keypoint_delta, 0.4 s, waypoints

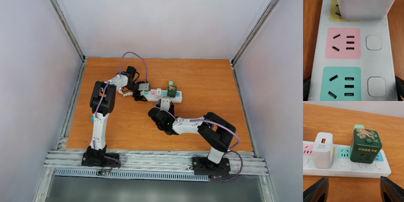R 94 893 456, 17 38 91, 98 -18 -10, 55. L -33 980 564, 66 75 -5, -6 -1 -100, 78. Camera 999, 0 88 47, 100 -1 0

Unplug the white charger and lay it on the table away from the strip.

R458517511522449519513470501 L508496513503481488528479452
